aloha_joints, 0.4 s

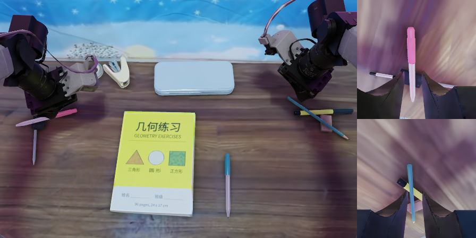R joints 5 125 102 -59 -6 -47, 432 -280 56, 14 12 -98, 79 -61 4, 20. L joints 1 110 78 -53 9 67, 359 320 46, 10 -15 -98, -92 -39 -3, 24. Camera 38 -1 725, 42 2 -91, 6 -100 0
[0.009, 1.913, 1.364, -0.923, 0.150, 1.170, 0.27, 0.086, 2.177, 1.785, -1.028, -0.105, -0.819, 0.23]

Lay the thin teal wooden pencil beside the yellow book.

[0.009, 1.913, 1.364, -0.923, 0.150, 1.170, 0.28, 0.081, 2.184, 1.777, -1.029, -0.124, -0.821, 0.23]
